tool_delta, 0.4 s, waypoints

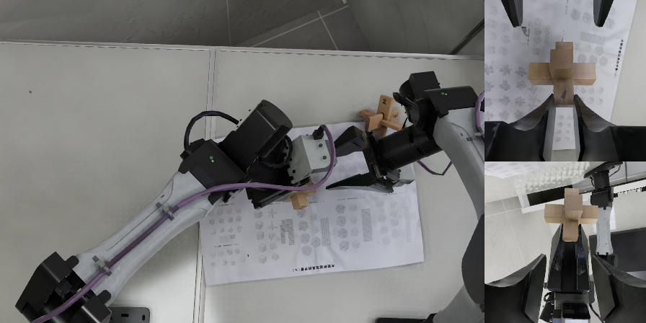R 148 882 133, -80 52 -30, 22 -22 -95, 52. L 68 904 103, 63 77 -6, 22 -25 -94, 19. Camera 1028, 0 99 17, 100 0 0

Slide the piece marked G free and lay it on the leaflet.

R500506547498501503501 L500501501500500500481
